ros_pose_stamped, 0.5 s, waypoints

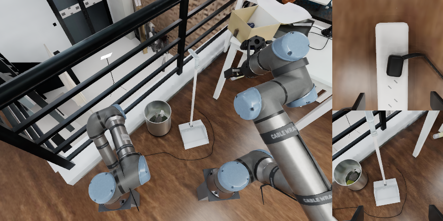R 371 -332 973, 48 3 -87, 2 -100 -2, 87. L 277 251 67, -1 -1 -100, 82 -58 0, 88. Camera -123 11 1529, 53 -3 -85, -8 -100 -1
right_pose: {position: {x: 0.3708, y: -0.3316, z: 0.9733}, orientation: {x: -0.968, y: -0.005, z: -0.250, w: 0.012}}
right_gripper: {position: 0.0873}
left_pose: {position: {x: 0.2773, y: 0.2506, z: 0.0671}, orientation: {x: 0.888, y: 0.459, z: -0.004, w: 0.002}}
left_gripper: {position: 0.0876}

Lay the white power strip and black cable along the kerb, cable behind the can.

left_pose: {position: {x: 0.2774, y: 0.2548, z: 0.0142}, orientation: {x: 0.888, y: 0.460, z: -0.003, w: 0.003}}
